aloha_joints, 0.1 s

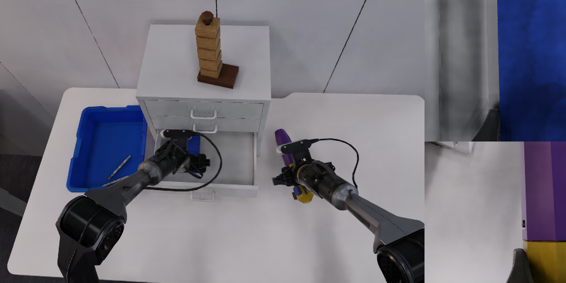R joints 23 96 -52 -28 26 29, 360 -200 134, 44 2 -90, 25 -96 10, 44. L joints -29 111 -71 15 38 -40, 385 132 122, 32 1 -95, 0 -100 -1, 88. Camera 1 7 1014, 46 4 -89, 2 -100 -4
[-0.510, 1.938, -1.242, 0.263, 0.663, -0.693, 0.89, 0.401, 1.674, -0.907, -0.491, 0.461, 0.513, 0.44]

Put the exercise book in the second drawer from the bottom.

[-0.506, 1.947, -1.268, 0.267, 0.649, -0.684, 0.47, 0.401, 1.673, -0.905, -0.503, 0.461, 0.528, 0.00]
